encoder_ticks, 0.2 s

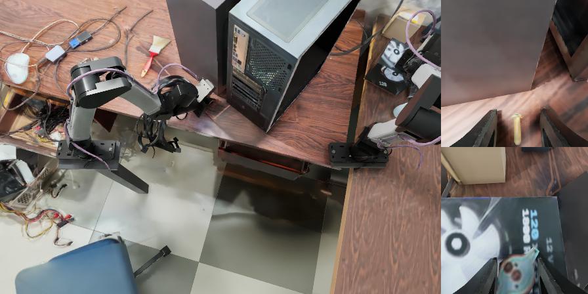R joints -31 75 36 -3 2 1, 307 -660 122, 62 -40 -68, -54 -84 1, 32. L joints -67 122 49 37 -13 -10, 221 48 5, 52 -63 -58, -77 -64 0, 33. Camera -287 -6 979, 30 1 -95, 1 -100 -1
1700,2904,2458,2011,2065,2061,32,1282,3434,2603,2466,1895,1934,33

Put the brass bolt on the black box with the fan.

1700,2905,2457,2011,2065,2061,28,1285,3439,2609,2458,1902,1938,27
